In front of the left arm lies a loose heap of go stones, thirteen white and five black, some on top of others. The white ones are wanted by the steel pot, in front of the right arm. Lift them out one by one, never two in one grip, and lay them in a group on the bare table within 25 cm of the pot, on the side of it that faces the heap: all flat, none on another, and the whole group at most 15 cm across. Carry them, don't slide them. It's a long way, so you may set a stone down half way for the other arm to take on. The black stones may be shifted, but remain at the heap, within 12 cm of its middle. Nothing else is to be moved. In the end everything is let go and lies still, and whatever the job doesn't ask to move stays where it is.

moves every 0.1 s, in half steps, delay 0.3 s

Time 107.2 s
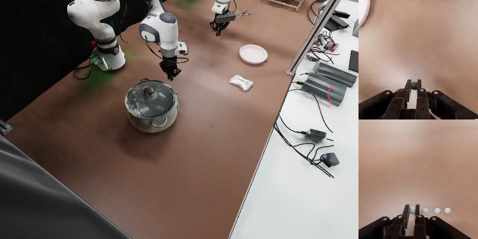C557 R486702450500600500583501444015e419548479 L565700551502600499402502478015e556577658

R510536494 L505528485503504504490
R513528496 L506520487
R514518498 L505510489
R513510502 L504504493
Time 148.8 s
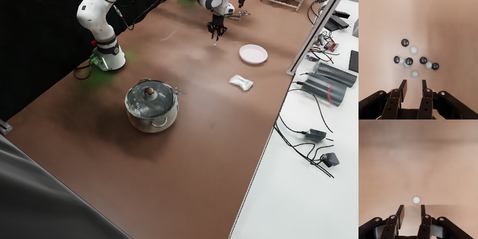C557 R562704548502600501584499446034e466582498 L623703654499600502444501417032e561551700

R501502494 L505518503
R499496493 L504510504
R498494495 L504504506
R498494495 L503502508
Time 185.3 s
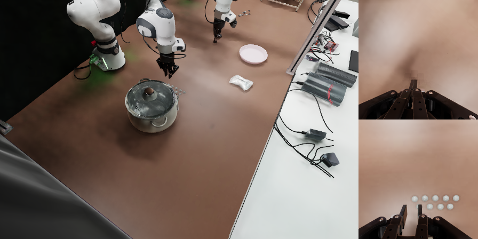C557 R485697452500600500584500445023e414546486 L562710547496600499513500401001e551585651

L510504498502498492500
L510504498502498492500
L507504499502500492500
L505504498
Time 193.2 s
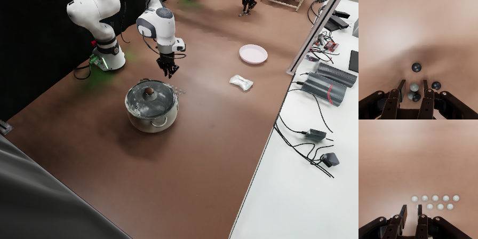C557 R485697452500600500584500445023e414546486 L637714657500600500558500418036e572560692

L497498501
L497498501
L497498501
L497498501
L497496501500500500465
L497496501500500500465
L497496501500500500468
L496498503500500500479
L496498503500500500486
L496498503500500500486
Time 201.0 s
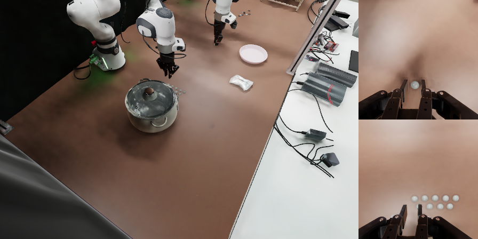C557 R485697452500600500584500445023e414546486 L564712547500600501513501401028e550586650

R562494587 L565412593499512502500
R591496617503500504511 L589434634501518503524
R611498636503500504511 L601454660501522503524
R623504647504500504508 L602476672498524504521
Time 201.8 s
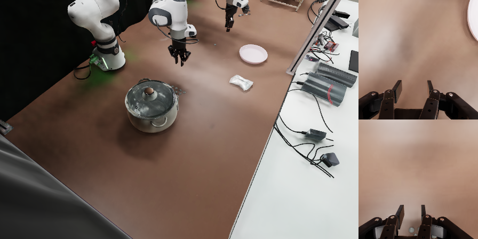C557 R503693476503600497584496446034e418547489 L585697570502600503503503400051e555568665

R635518641505504507500 L586488655491524504500
R636520640505504507500 L588488654492524503500
R638520636503504508500 L592488651490524502500
R639522633503504508500 L590488650490524502500
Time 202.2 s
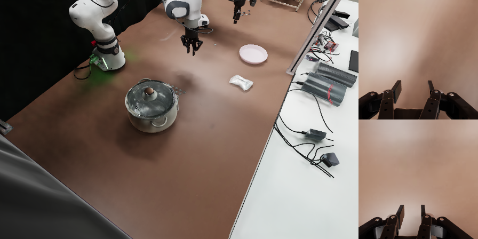C557 R521693499503600498585496447034e430551486 L602697595501600504492504400053e559560678

R640524631501504507500 L588490651490524502500
R636534622501504507500 L580500643493522501500
R630544615499504506500 L576508634491522500500
R615558591498504508500 L562522609491520500500
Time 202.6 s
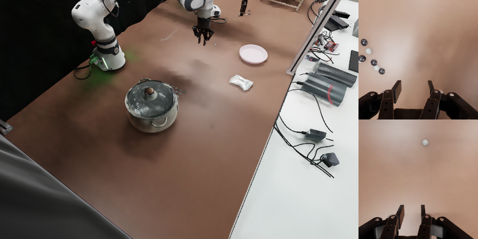C557 R541692525503600500585498447034e446561488 L620697623500600503479503402052e561555689

R600568573498504508500 L549532589491516500500
R579574544499504506500 L535538555493512501500
R563574522497504505500 L528544530493510501500
R542568501497504505500 L524546501494506499500
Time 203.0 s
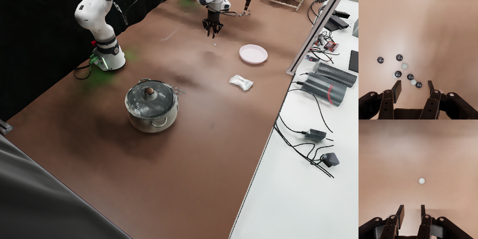C557 R554694542503600501585498447034e458572493 L630699642500600503471503404053e563554695

R529560488496504504500 L522546487492504498500
R520546483496504504500 L521538479494504499500
R514536480496504504500 L521530479494504499500
R513526482496504503500 L523520480494502499500
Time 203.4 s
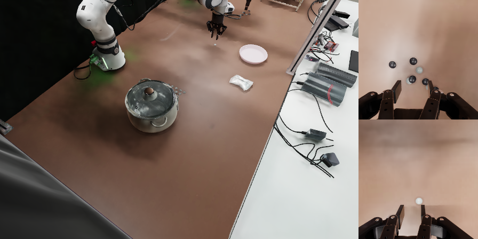C557 R561703549502600502585499447034e466582497 L634704649499600503468502405053e567555696

R511522483496504503500 L521514481494502499500
R509520482496504503500 L519510485494502499500
R509518482496504503500 L517508484494502499500
R509518482496504503500 L516506486494502499500
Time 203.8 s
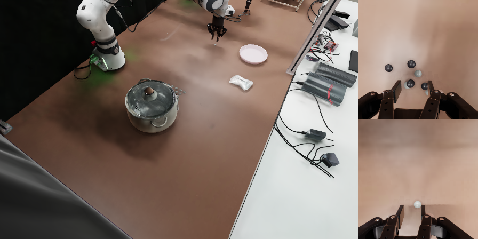C557 R562706549501600502585500447034e467585497 L634708648499600502467502406052e569557694

R508518484 L516506486494502499500
R505514489 L513506488
R502508496 L508506493
L503504495
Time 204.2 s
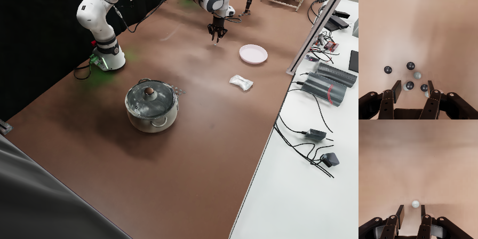C557 R563707548501600501584500446034e468586497 L635708648500600502466501406052e570558694

R499496502 L500502496
R499494502 L497498496
R498496499 L496498498
R496496498
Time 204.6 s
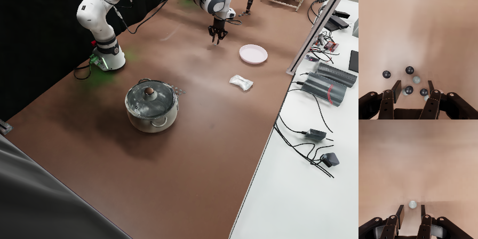C557 R563709547500600500584500445034e469588497 L637709647500600500466500406052e571558694

R496498498
R496498498
R496498498
R496498498
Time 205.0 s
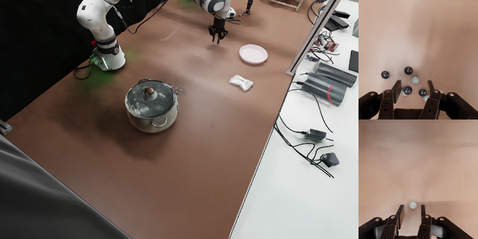C557 R564708547500600500584500445034e469588497 L637709646500600500466500406052e571559694

R496498498
R496498498
R496506498 L497506501
R496514500 L497512501
R496520500 L497518501
R497522501 L497522501
R499526502 L499524502
R503528504 L499526502
R504530504 L500526500
R506524505 L502522501
R508518506 L502516501
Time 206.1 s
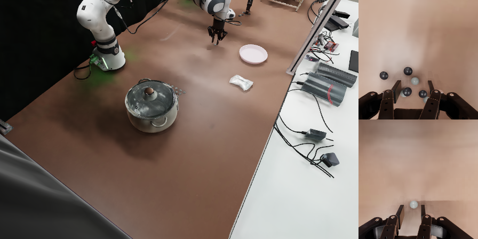C557 R563710547499600500584501445034e469588497 L636711646499600499466499406052e572559693

R512514508 L502510501
R512510508 L504506500
R512510508 L504504500
R512510508 L504504500
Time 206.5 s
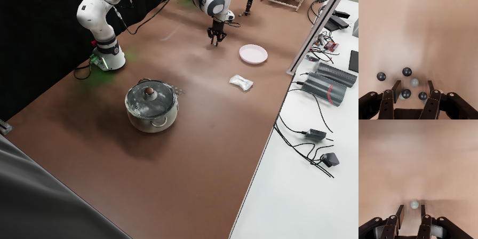C557 R562712546498600499584501445034e469589497 L636713646499600499466499406052e574561692

R512510508 L504504500
R510508507 L504504500
R506506505 L504504500
R505502503 L504502500
R504500500
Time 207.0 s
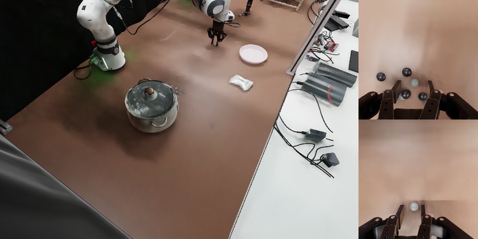C557 R562713547499600500584500445034e470589498 L636713646499600499466499406052e574561692

hold
hold
hold
hold
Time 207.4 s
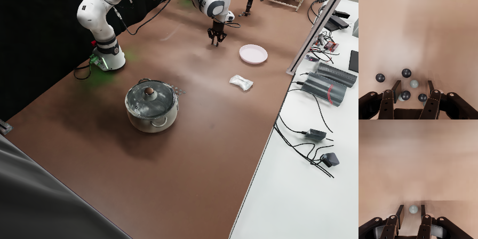C557 R563714547500600500584500445034e470590498 L636714646499600499466499406052e574561692

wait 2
R500498500499498502466 L497500501501500498460
R500498500499498502466 L497500501501500498460
R498498499499498502470 L497500501500500500460
R496498498499498502479 L497500501500498500461
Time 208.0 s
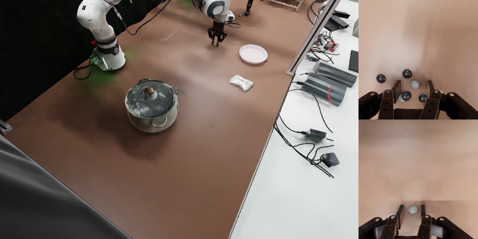C557 R563714547500600500584500445032e470590498 L637714646500600499466499406051e574561692

R496498498499498502486 L497500501500498500471
R496498498499500502486 L497500501500500500482
R496484498499500502486 L497484501500500500486
R496468498 L497468501500500500486
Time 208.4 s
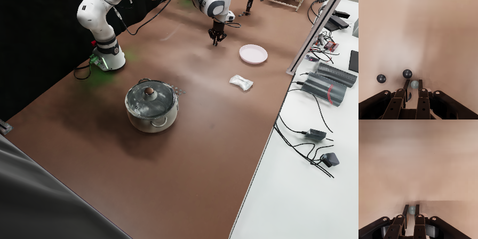C557 R564713548500600500584500445015e470590498 L637714646500600500466500406017e574561692

R489442486 L489442490500498500486
R481420475 L479418479
R458408441 L451406446502492501490
R434406409 L424402419501490503490
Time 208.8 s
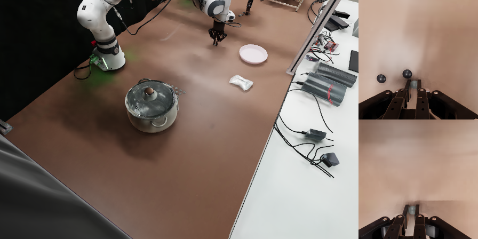C557 R564712547500600500583499445015e470590498 L637713646500600499466499406015e573560692

R404422369 L395418387501486503490
R385438346 L378436369502484505490
R374460336 L372460362502482505490
R372476340 L376476359503480504490
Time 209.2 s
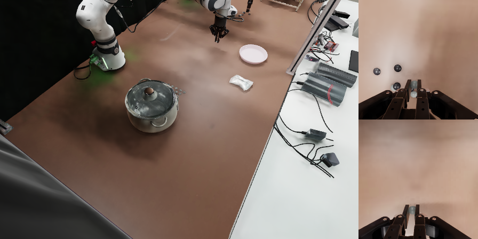C557 R564702540501600498583498445015e465582494 L633703637502600499470500405015e567557692

R370486343 L385486359503480504490
R372488349 L390492358503480504490
R375486352 L396498354503480504490
R380484355 L398502351504478504490
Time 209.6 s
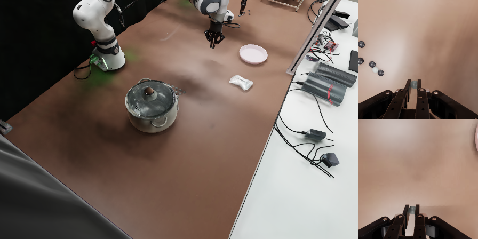C557 R551697514499600498583500445015e455569483 L613696614501600498478499402015e559555688

R383484354504498496490 L400506347505478503490
R387484356503498495490 L399506344505480503490
R386486358503498495490 L399506340505480503490
R385486359 L399506340503480504490
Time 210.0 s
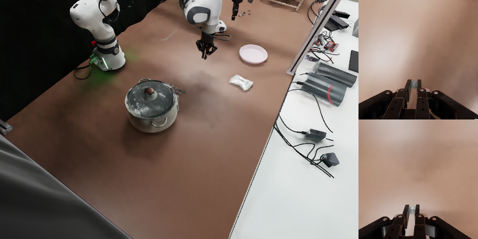C557 R537697489498600499583501445015e443561476 L595695593501600498489498401015e555558680

R388506370 L407516346503480504490
R394526377 L414528354504482502490
R407542400 L430542376505484503490
R420550419 L445554392505486503490
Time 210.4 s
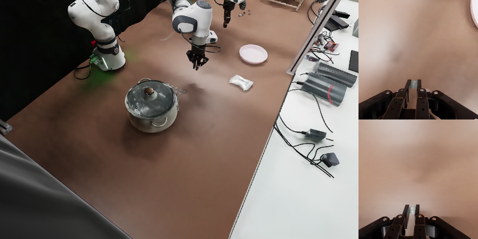C557 R523697465497600500584502446015e434556472 L577695570501600498499498400015e552565668

R446550446 L469558419504490502490
R469550464 L485558441504492502490
R490546484 L501548462504496500490
R504544493 L509538478
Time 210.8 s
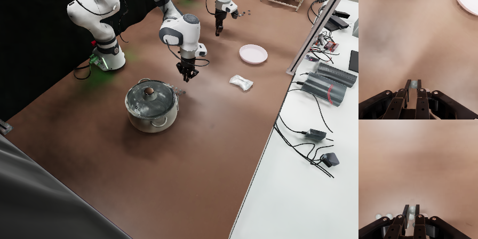C557 R509702447498600500584502445015e429555468 L564701552500600498506498400015e549575657

R510534498 L512524486
R516526499 L512514490
R515514501 L509504491
R513508502 L508498493
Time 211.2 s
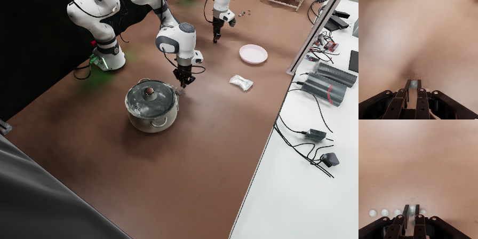C557 R506709443498600500584502446015e431557464 L562709548500600499508499400015e549583651

R510504503500504496490 L505496494
R506502501498504495490 L507494495
R505502503500504496490 L506496496
R505502503 L506496496
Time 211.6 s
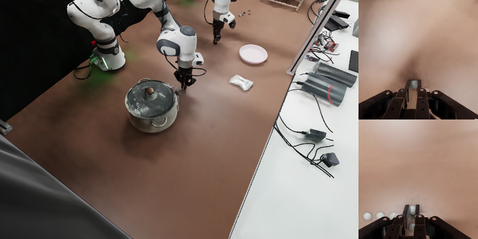C557 R508711443498600501585502447015e433559462 L562711547500600499509499400015e549585650

R503502504 L505496498
R500502504 L504498497
R498502504
R496500503
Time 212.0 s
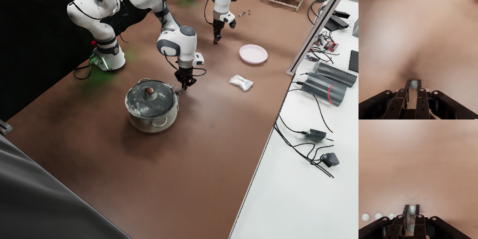C557 R509711443499600500584501446015e433559462 L563710547500600500509500400015e549585650

R495500502
R495498502
R496498500
R496498498
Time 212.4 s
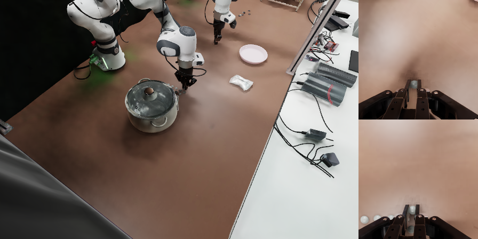C557 R509712443500600501584500445015e433560462 L563710546500600500509500400015e549586650

R498496499
R498496499
R498502499 L499508502
R498506499 L499518502
R498508499 L499518502
R500510500 L500518500
R502508501500500500514 L499510497497500501514
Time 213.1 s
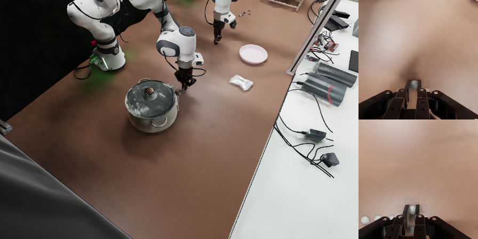C557 R508712444500600501584500445015e433560462 L563711546500600500509500400015e549586650

R504506502500500500509 L501504494497500501514
R504490502500500500509 L501486494496500500514
R504474502 L501468494496500500505
R511448514 L508444506497498501500
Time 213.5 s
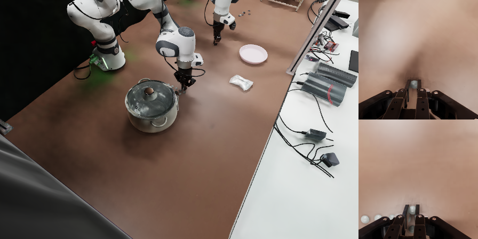C557 R508712443500600500584500445019e433560462 L563713547500600501509501400019e549587649

R515424528 L513424522
R528412565 L534412562499492502500
R536410594 L550410601501488503500
R547426629502498505511 L567430643503484504507
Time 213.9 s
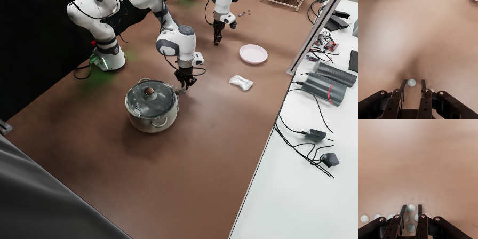C557 R510709444502600500583498445023e432558464 L564709545501600500509499400028e550584651

R557442649501500507511 L575448672503482504507
R568464664501500507508 L578468684500480504506
R576478666504502506500 L574482687497480505500
R580490661504502506500 L570488685496482504500
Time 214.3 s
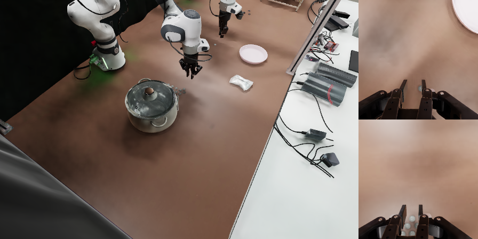C557 R517699456503600499584497446030e430554471 L573699555502600501515500401033e551576657

R583498656504502506500 L570488683496482504500
R589506652503502508500 L567486679494482504500
R591510653503502508500 L567484674494482504500
R595512655503500508500 L568484673494482504500
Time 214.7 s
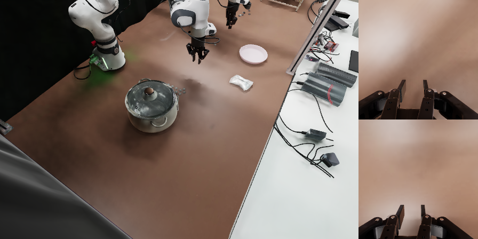C557 R528694482503600499584497446034e434554478 L589698578502600503525502403036e554565669

R597512654501500507500 L567484670492482503500
R598512652501502507500 L564486671492482503500
R599512650501502507500 L562486670493482501500
R595522641501502507500 L554496661493484501500
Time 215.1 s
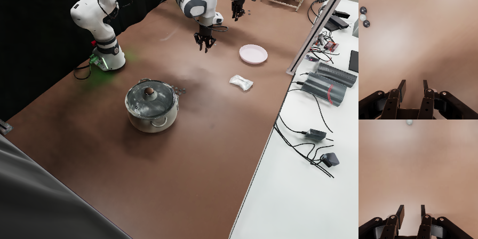C557 R540693507503600500584497446034e443560483 L603698603501600503535503406036e556558680

R593532632498502508500 L547504651493484501500
R579546609498502508500 L534518629493486501500
R571556590498504508500 L524528608493488501500
R555562559499504506500 L512536573493492501500
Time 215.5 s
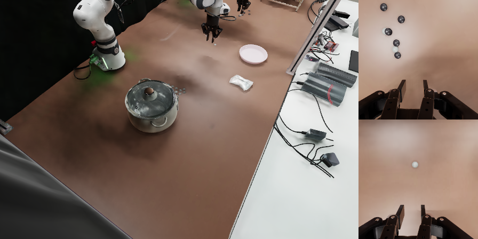C557 R553694534503600501584498447034e456569490 L618698630501600503545502411036e558553690

R545562536499502506500 L505538547493496501500
R530556513496502507500 L504540520493498501500
R520548501496502507500 L503540504494500499500
R513536496497502505500 L502534496
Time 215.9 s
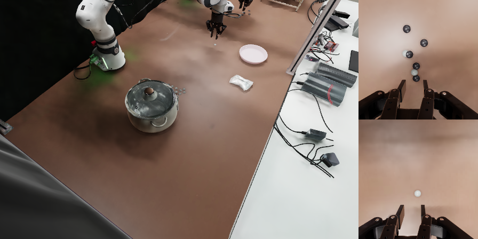C557 R560700547503600501584499446034e463579495 L623702643500600503550502413036e560553693

R510528494497502505500 L503528495
R507518495496502504500 L503516495
R507512495 L501508494
R506508496 L500504496
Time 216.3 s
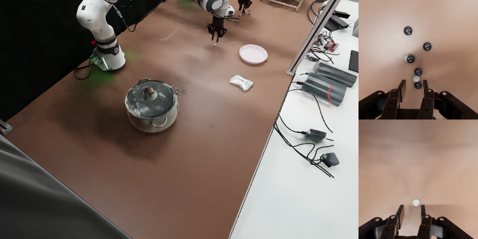C557 R562706548502600501584499446034e467584497 L624707644500600502550502414036e562555691

R504506496 L497502496
R503508495 L496502498
R503508495 L496504500
R502506496 L496504500
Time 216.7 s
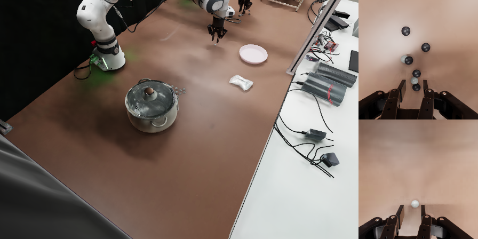C557 R563707548502600501584499446034e468585497 L625708644501600502550501414036e563556690

R501504498 L495504502
L494502504
L494500504
L496498503
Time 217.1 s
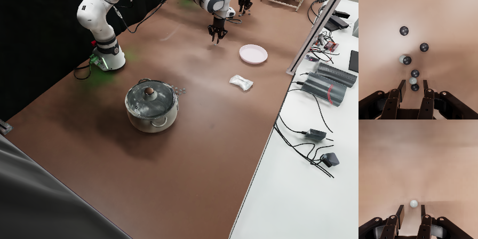C557 R563708547500600500584500446034e468587498 L625709643501600500550500413036e564556690

L497496501
L499496502
L500496500
R499506502 L499504502
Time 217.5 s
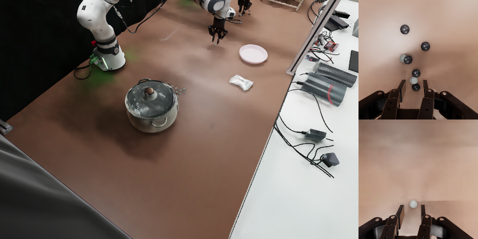C557 R563708547500600499584500445034e469587498 L625709643500600500550500413036e564556690

R499514502 L499510502
R499520502 L497514501
R502522501 L500518500
R504524502 L501522498
R505522503 L501526498
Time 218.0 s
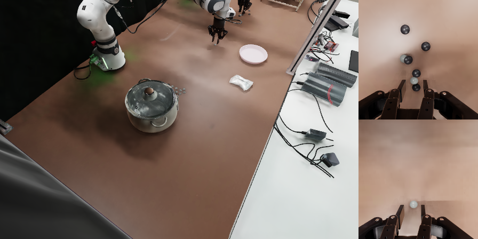C557 R563709547500600499584500446034e469587498 L624709644501600500550499413036e564556690

R507522504 L503528499
R509518504 L503524499
R509512504 L504518497
R511508505 L504512497
